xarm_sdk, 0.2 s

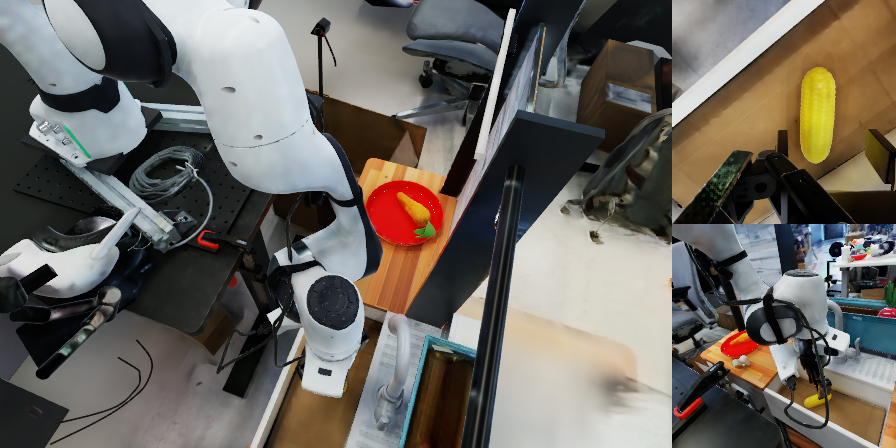R 549 -199 83, 0 0 -100, 59 81 0, 60. Camera 625 -376 914, -20 50 -84, 93 37 0
arm.set_servo_cartesian([549.3, -199.0, 83.1, -179.9, 0.0, 143.9])
arm.set_gripper_position(586)

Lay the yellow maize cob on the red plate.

arm.set_servo_cartesian([549.2, -198.8, 80.8, -179.7, 0.0, 143.9])
arm.set_gripper_position(583)
